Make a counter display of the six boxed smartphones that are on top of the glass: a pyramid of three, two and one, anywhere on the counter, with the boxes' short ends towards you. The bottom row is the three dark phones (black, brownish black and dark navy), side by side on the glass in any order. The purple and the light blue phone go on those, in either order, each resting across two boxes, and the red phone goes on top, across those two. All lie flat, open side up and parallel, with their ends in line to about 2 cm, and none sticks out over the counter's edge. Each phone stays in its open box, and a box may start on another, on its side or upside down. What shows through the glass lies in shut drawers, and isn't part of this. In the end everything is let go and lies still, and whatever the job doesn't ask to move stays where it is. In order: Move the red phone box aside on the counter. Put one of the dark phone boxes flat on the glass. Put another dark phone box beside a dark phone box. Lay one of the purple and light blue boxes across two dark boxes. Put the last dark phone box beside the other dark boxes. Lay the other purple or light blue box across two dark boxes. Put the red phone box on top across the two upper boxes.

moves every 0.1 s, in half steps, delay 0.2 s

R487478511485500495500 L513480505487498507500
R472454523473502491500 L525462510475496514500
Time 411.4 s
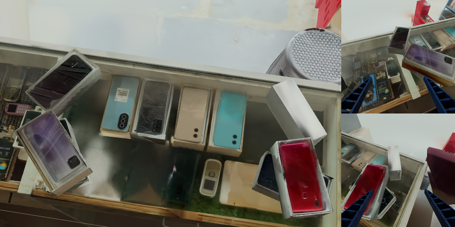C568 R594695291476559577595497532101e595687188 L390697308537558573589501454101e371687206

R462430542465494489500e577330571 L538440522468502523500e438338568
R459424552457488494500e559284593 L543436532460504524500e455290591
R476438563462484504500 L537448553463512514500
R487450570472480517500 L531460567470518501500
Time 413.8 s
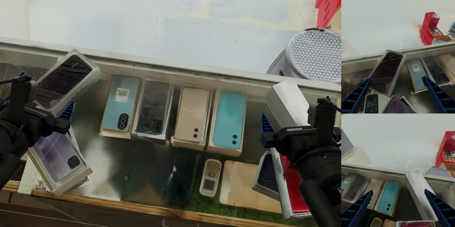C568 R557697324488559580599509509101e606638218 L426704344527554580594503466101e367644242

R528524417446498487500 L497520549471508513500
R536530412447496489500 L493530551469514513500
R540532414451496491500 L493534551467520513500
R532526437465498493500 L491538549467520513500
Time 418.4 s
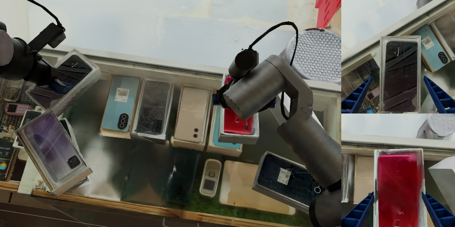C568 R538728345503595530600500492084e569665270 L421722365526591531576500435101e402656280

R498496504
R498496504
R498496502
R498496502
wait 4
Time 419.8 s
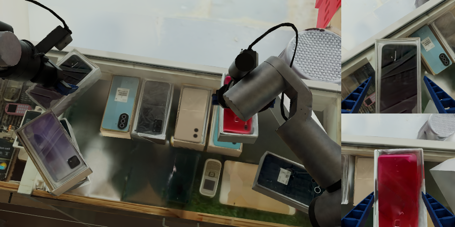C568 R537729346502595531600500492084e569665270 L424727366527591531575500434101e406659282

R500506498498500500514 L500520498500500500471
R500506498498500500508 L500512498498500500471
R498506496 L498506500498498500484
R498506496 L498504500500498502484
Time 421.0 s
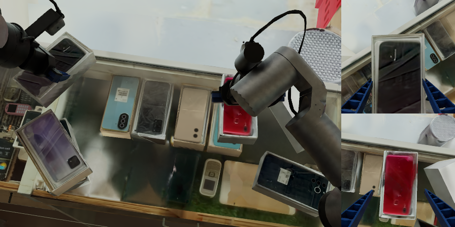C568 R538717342499595531600500503100e574660267 L424708365527592530575499434090e405651281

R564498411498442498500 L570488433500482502490
R566500411498440498500 L583494421502478502490
R566500411498440498500 L590494417504476502490
R565500409498442498500 L592492417502476502490
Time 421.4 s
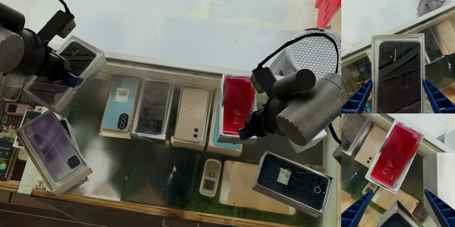C568 R549716325487596527589499546100e591658254 L436701355522592533585499447090e395649276

R562500412498444498500 L592492415502476502490
R562500415496446498500e535480426 L594490418504476500490
R553510430496456498500e524486441 L596490416502478500490
R542520442498466498500 L596488416502478502490
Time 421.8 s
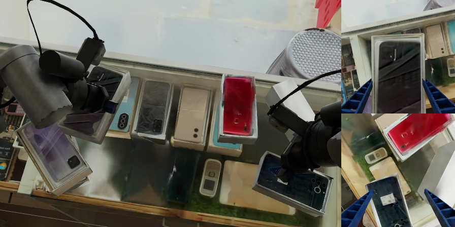C568 R562715305476596516553499585100e602653236 L457700334513592538595499469090e396648276

R525530463498480500500 L593488422504478502490
R514536483 L587490427504480500490
R505524491 L565508445502484500490
R505510493 L549526463502490500490e545476510
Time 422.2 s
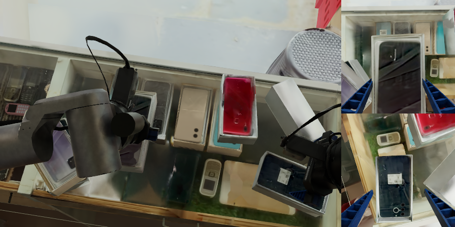C568 R567719298474596511539500592100e605651229 L473699319506592539599500485090e405647281

R504502498 L523562484e517492504
R504502500 L508584497
L498604498
L500608496
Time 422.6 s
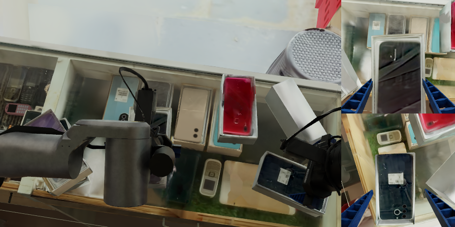C568 R567721297474596511539500592100e605652228 L481711313503591541600500492090e414648284

L500582496
L502552496
L504520500
L504506500
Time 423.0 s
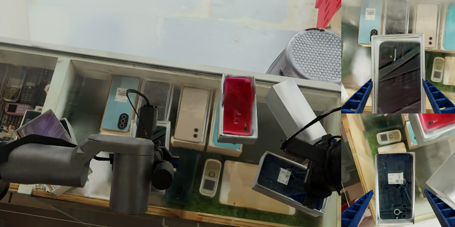C568 R567721297474596511539500592100e605652228 L480727312503592540600500492090e413655284

L504500504
L504498504
L502498502
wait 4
R495518494 L502506500
R493536491 L502514500
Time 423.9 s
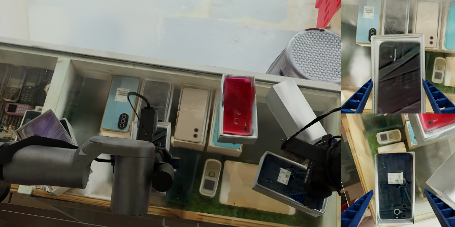C568 R567721297474596511539500592100e605652228 L480728312503591540600500492090e413657284

R495540490 L500518498
R495536494 L498516500
R494530499 L498510500
R494528499 L498504500
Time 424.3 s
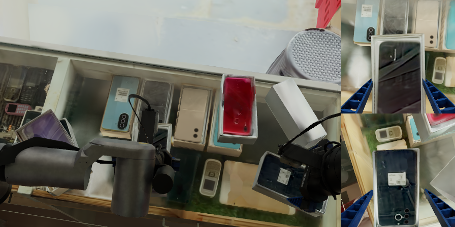C568 R567727296475596511540500592100e605654227 L481731312503591541600500492090e414658284

R496516500500500500467 L498502500500500500514
R496506500500500500467 L498502500500500500508
R494502501500500502481
R494500501500500502484 L498504498
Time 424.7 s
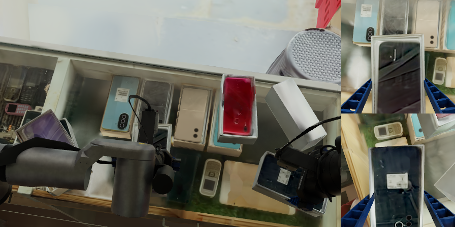C568 R567731295475596511539500592085e605655227 L481731313504591541600500492095e414658284

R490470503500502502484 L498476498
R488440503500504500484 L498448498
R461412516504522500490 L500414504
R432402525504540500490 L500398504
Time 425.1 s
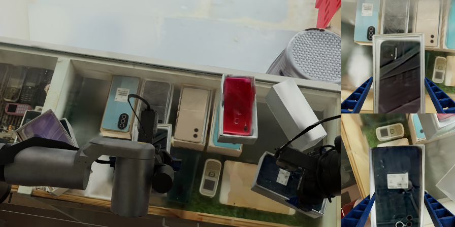C568 R566729295475596509541502591084e605655228 L481728312503592540600500492097e413657284

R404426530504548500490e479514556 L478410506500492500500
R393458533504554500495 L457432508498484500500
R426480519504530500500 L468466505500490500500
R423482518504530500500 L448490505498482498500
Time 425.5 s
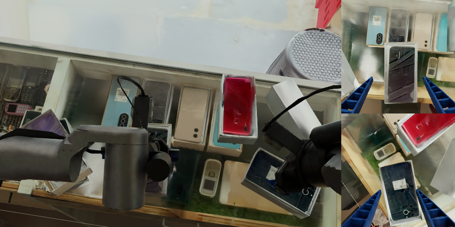C568 R549713300481596519574501567068e602654236 L476710312501592539600500498097e411648283

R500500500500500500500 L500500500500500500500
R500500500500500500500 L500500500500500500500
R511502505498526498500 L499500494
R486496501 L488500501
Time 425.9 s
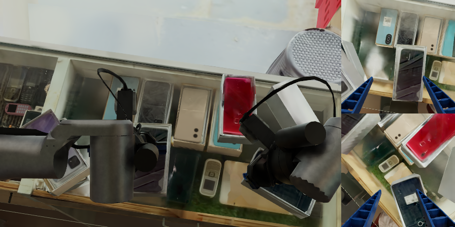C568 R545712301484596522581500558068e599656242 L474708312501592539600499501097e408646282

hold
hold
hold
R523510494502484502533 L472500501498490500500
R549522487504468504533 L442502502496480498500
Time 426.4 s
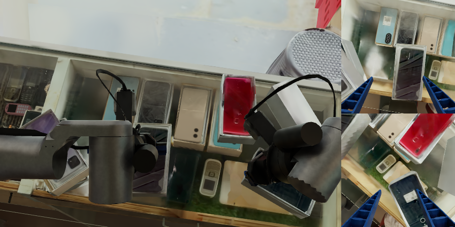C568 R543712302484596522582500557068e599656242 L472708313500592539600499503097e406646281

R578536478504460504519 L406504505494470499500
R590542473505452506500 L384504505492462499500
R576534476500468504500 L376504504492458499500e425478451
R555524485500484500500 L374504504490458499500e430478447
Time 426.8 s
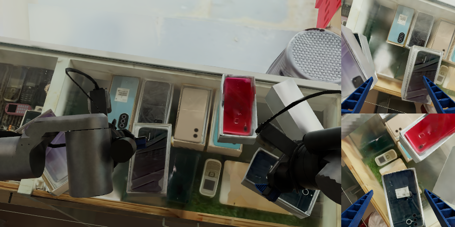C568 R553717299474594520561499579100e604654232 L458709313495594535598498519097e398645277

R523510494500492500500 L384504505492462499500
R510504497 L394504506494464499500
L426504503494474499500
L452502503496484500500
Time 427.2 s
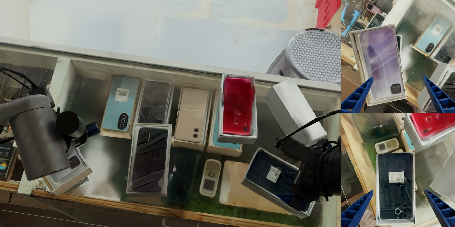C568 R562721296471594517551499586100e606651225 L433709314487596526588499547097e385642267

L478500500498492500500
L492500501
hold
hold
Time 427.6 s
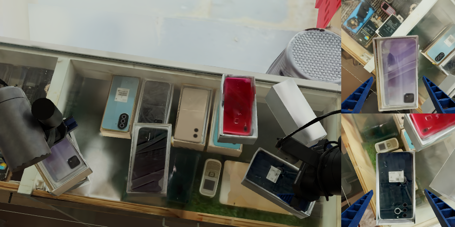C568 R562721296471594517551500586100e606651225 L424710315484596523583500556097e381641263

hold
R492518501
R486536499
R488544497
R496540496
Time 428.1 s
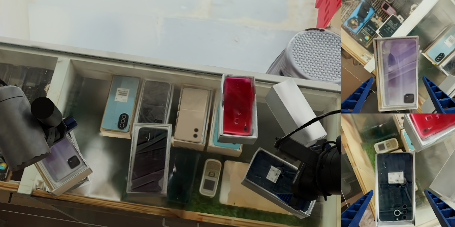C568 R561723297471594518551499586100e606652225 L424709315484596522583500556097e381641263

R500534498
R502532498
R502520498500500500467
R502510498500500500467 Le500488496
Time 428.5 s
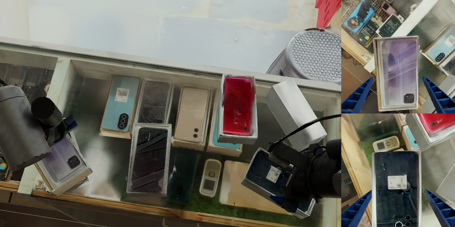C568 R560730297471594517551499586100e606656226 L424710315484596522583501556097e381641263

R502504498500500500481 Le500488496
R502504498500500500484 L498496502
R500474500500502500484 L500498500502500500493
R498446500500504500484 L500500500500500500493
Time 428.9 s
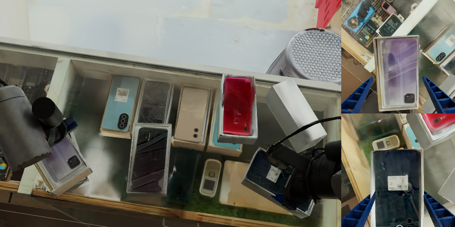C568 R560731297471594517550500586084e606656226 L424710314484596522583501556097e381640263

R477410512502516500490 L500500500500500500507
R456392518504528498490 L500500500500502500510
R424410528506538497490 L502500500500502500506
R444454524506526499490e486518544
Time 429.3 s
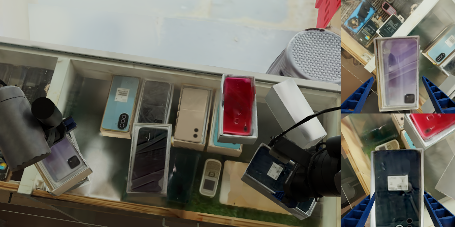C568 R557720296473595518559502581084e605653227 L424710315484596522583501556097e381640263

R428464521504528502490e476526561
R410472527502554500490
R379476534506556501490
R381488532504556500490
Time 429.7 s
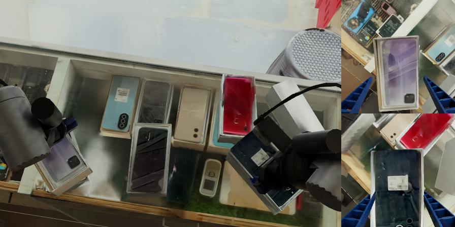C568 R544710301481595526581501558084e600655239 L424710315484596522583501556100e381640263

R380492530504556500490
R386520527502554500490
R394548527502550498490e385496578 Le500488496
R427576515500534498490e422500544 Le500488496
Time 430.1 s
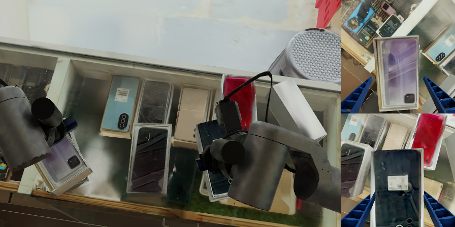C568 R518710308496594534599500511084e580660263 L424710315484596522583501556100e381639263

R461586514504518498490 L496498500
R488572505500510498490
R494552497
R500524502e502494500
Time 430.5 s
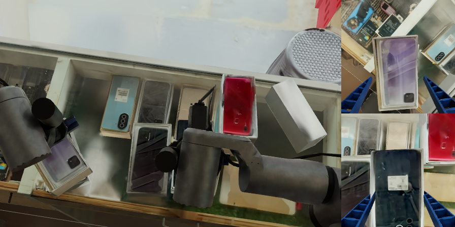C568 R507724310503594534600500493084e567663271 L424710315484596523583501555100e381638263

R500508500e502486502
R505496506
R502496504
R502498504
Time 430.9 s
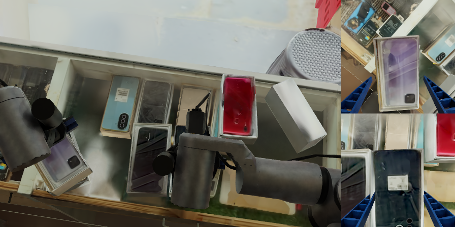C568 R507729310503594533600499493084e566664271 L424710314484596522583501556100e381638263

R502498504
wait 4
R500506500 L500520500500498498500
R500514500 L500538498500496500500
R500518498 L497544494
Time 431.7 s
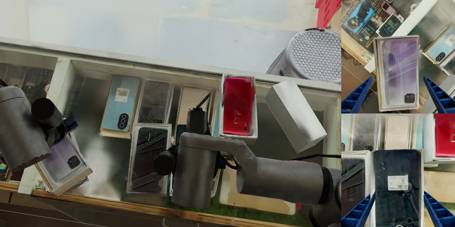C568 R507729311503594534600499492084e567664271 L425711315485596523583500556100e381639263

R500518496 L502540496
R498510498e500486502 L500534498
R498506498e498482504 L500530498
R500504498500500500514 L502518498500500500475
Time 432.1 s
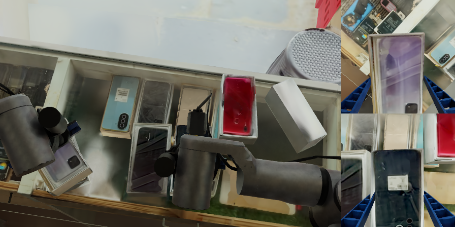C568 R507731311503594534600500492084e567664271 L424718314484596523582500557100e381641264

R500506496500500500508 L502510498500500500475
R500506496 L500504498498500500484
R502504496 L500504498498500500484
R500476496 L508484497498502500484
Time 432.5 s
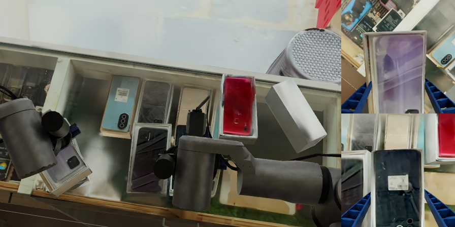C568 R507731311503594535600500492092e567662271 L424720314484596523582500557093e381642264

R500448498 L516462496500504500490
R501420506 L549460503502514500490
R503412506e502436502 L575470503502522500490
R525434514502494500509e525442489 L604482498502530498490
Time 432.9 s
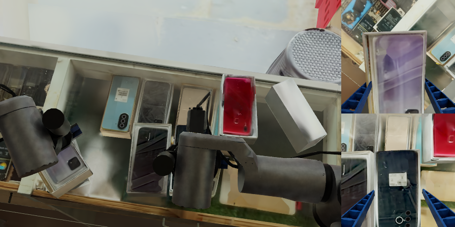C568 R507725310503594533600499492092e567659271 L427717313484596522583501555093e383641265

R551456525502490500509 L619484500502534498490
R583482528500486500505 L629486499502536500490e578516557
R602496534502482500500 L627484500502536500490e586514552
R618504535500484500500 L628486497502536498490
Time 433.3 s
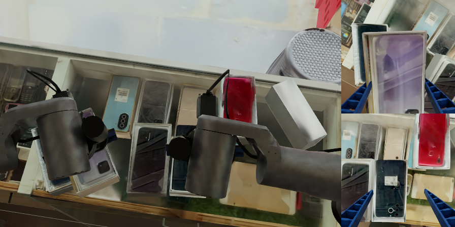C568 R514713313501594534600499499100e573650268 L448714312490596525593501536093e394642274

R620504536498482500500 L625484500502534500490
R622504538500484500500 L623484500502534500490
R622504538500484502500 L618486498502532500490
R622504536498482502500 L596498499502526500490
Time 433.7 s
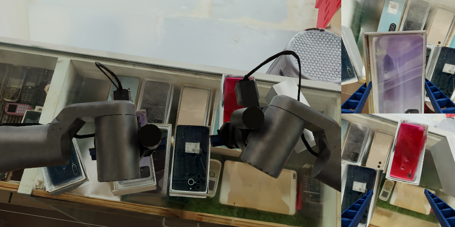C568 R537713321496594534599499516100e588649256 L474712311497596526599500511093e412644283

R624502538500484500500 L578510500502522498490
R612502535500486500500e514518483 L542522502502512500490
R604502532500486500500e505522493 L520528502
R568506519498490502500 L504518504
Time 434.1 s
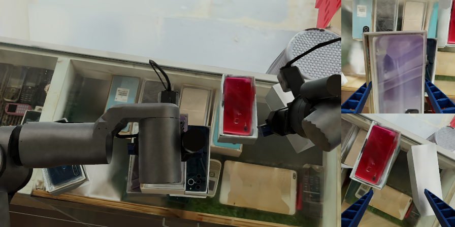C568 R565713330490594533594498533100e595649248 L493714311502596527600500492093e426645286

R543506512498496502500 L502506502
R517504506 L502498504
R504502502 L502498504
R496502498
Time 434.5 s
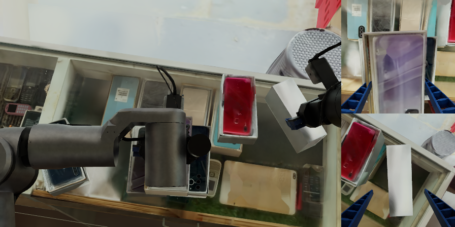C568 R576714333488594532593499538100e596651248 L494716311502596527600500492093e428647286

R496500498
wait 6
L500506500
L500514500
L498518498
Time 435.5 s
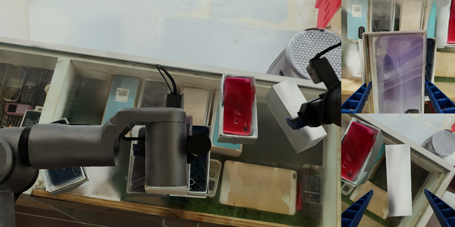C568 R575714333487594532592500538100e596651248 L494716311502596528600500492093e428647286

L498516496
L498510496498500500514
L498506498498502500508
L498502498500500500506
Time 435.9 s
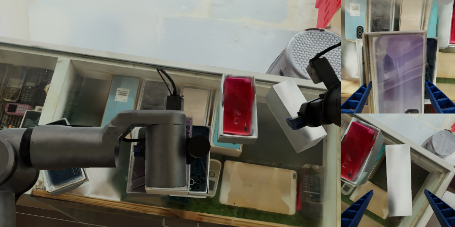C568 R575714333487594532592500538100e596651248 L494719311502596528600500492093e428648286

L498504498
L496474498
L496446498
L494432505
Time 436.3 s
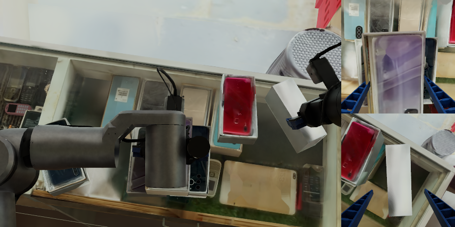C568 R575714333487594532592500538100e596651248 L494718310502596527600500492100e428647286

L488440503
L458470504500492500500
L432496507500486500500
L396518506498482502500
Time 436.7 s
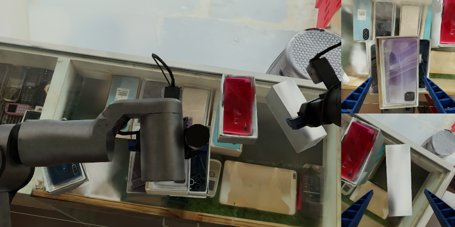C568 R575714333487594532592500538100e596651248 L492707311503596527600499493100e425642285

L376524508498480502500e399498476
L368526509498478502500e394498466
L368524507500476502500
L370526507500476500500
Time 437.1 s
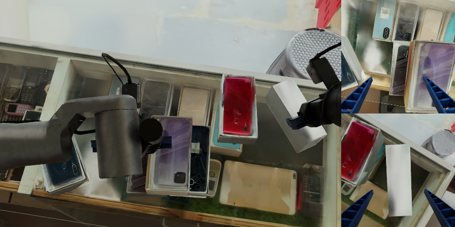C568 R575714333487594532592500538100e596651248 L467709314498596527600500508100e406642280

L368526507498478500500
L370526505498478502500
L372526505498478502500
L396532502498482500500e445514449
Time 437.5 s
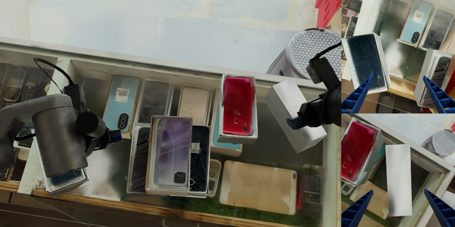C568 R575714333487594532592500538100e596651248 L441714316494596527597500524100e388642270

L414536502498484500500e458516460
L452540499498490500500
L476540498
L493528495
